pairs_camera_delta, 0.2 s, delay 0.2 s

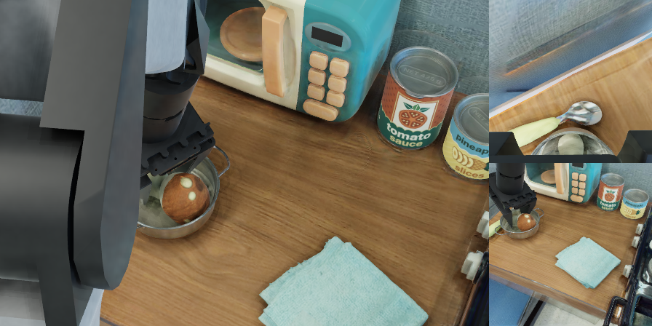R -80 22 734, -24 32 92, 80 -47 37, 38. Camera 624, 0 -59 -81

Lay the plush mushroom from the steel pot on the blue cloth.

position x=+1 y=-1 z=+1 rotation rx=+0.2 ry=+0.3 rz=+0.1 grip=-4
